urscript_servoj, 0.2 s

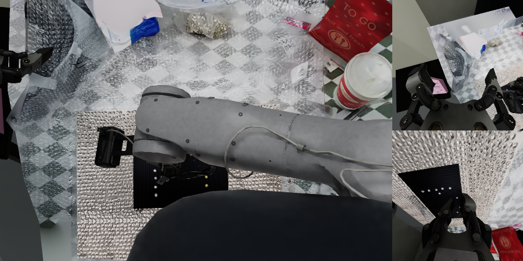R joints -9 -99 -24 -66 -11 -8 66, 322 100 37, -2 1 -100, 100 0 -2, 13. L joints 83 -84 -118 -117 61 -34 -69, 458 355 235, 80 -20 -57, -26 -97 -2, 121. Camera 169 37 1024, 20 2 -98, 10 -100 0
servoj([-0.1553, -1.7271, -0.4202, -1.1538, -0.2003, -0.1311, 1.1478]) # right
rq_move(228) # right
servoj([1.4515, -1.4594, -2.0524, -2.0475, 1.0634, -0.5940, -1.1996]) # left
rq_move(0) # left

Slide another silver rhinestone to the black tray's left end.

servoj([-0.1624, -1.7351, -0.4251, -1.1417, -0.2013, -0.1325, 1.1515]) # right
rq_move(249) # right
